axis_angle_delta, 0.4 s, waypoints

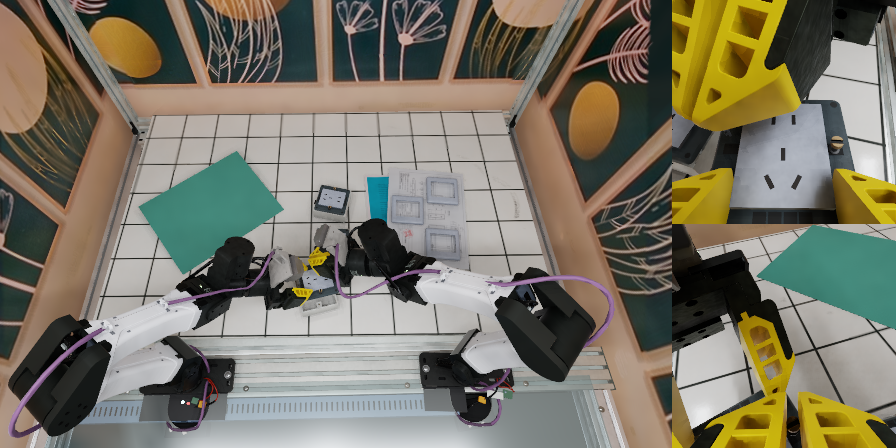R 214 23 136, 25 88 -40, 96 -28 -4, 6. L 179 46 104, 20 -87 -46, -97 -23 1, 50. Camera -142 -20 933, 49 -1 -87, -2 -100 0

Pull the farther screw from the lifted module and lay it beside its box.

right position: -1.5 -5.1 -1.6; rotation: -0.96 0.28 0.06 14.2; gripper: 0.1
left position: 7.4 5.2 -0.8; rotation: 0.14 -0.18 0.97 7.6; gripper: 4.5
